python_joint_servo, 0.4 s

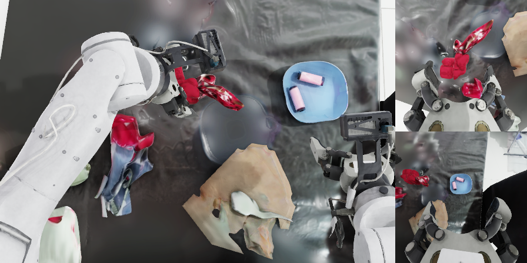R joints -89 -78 93 -126 -76 -3 63, 458 -247 184, 81 12 -57, 15 -99 0, 121. L joints 33 -82 -50 -60 59 -40 -65, 553 34 99, 24 -38 -89, -93 -36 -10, 106. Camera 224 -12 1129, 23 1 -97, 6 -100 0
right.servo_j([-1.553, -1.368, 1.629, -2.206, -1.321, -0.060, 1.105])
right.gripper.move(0.121)
left.servo_j([0.585, -1.439, -0.867, -1.043, 1.036, -0.705, -1.133])
left.gripper.move(0.106)

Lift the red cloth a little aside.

left.servo_j([0.534, -1.504, -0.765, -0.842, 1.121, -0.691, -0.987])
left.gripper.move(0.094)
